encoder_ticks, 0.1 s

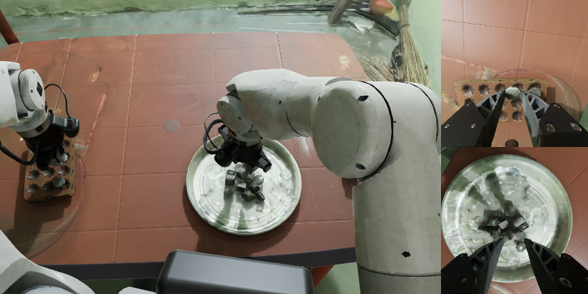R joints -151 102 115 -77 57 -9 44, 438 6 64, -1 0 -100, 62 79 -1, 40. L joints 133 48 -83 -86 -61 5 -43, 387 446 80, 0 0 -100, -95 -30 0, 25. Camera 5 2 856, 51 7 -85, 14 -99 0
335,3207,3355,1176,2695,1942,2543,40,3564,2599,1106,1064,1355,2100,1555,25

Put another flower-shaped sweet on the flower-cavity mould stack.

335,3205,3357,1176,2692,1944,2544,40,3571,2591,1112,1089,1352,2095,1545,0
